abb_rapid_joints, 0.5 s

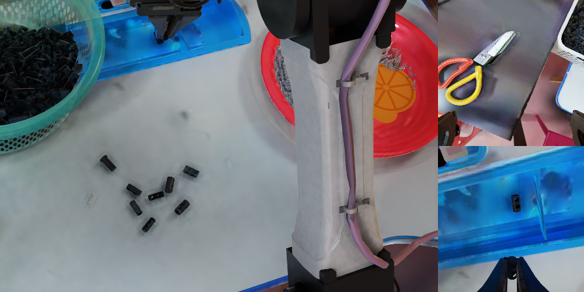R joints -25 124 92 -58 0 11, 370 -405 41, 1 0 -100, -60 -80 -1, 7. L joints 13 73 91 -80 6 10, 270 271 312, 47 0 -88, 1 -100 1, 90. Camera -16 97 765, 27 -49 -83, -74 -66 15
T_ROB_R: MoveAbsJ [-25.2,124.0,92.4,-57.8,-0.3,11.2], vmax, fine, tool0;
T_ROB_R: g_MoveTo 6.9;
T_ROB_L: MoveAbsJ [12.5,73.3,90.7,-79.6,6.0,10.2], vmax, fine, tool0;
T_ROB_L: g_MoveTo 89.6;

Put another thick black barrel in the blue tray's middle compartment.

T_ROB_R: MoveAbsJ [-26.2,130.4,92.8,-52.5,-0.1,-3.1], vmax, fine, tool0;
T_ROB_R: g_MoveTo 2.3;
